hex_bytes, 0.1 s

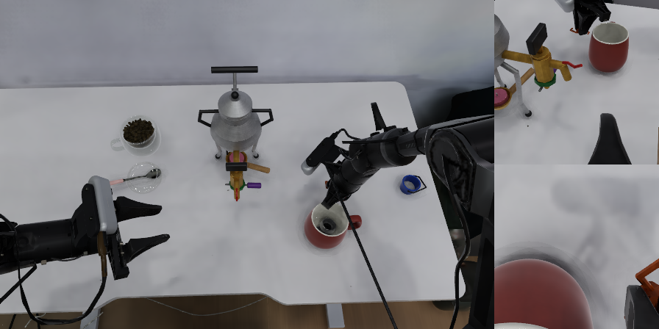R 208 777 371, -5 99 15, 66 -8 75, 10. L -142 590 217, 85 42 31, 34 0 -94, 43. Camera 850, 1 87 49, 100 -1 0

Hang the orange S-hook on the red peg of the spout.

8727947F17EB878846FFF80080080080080080090D
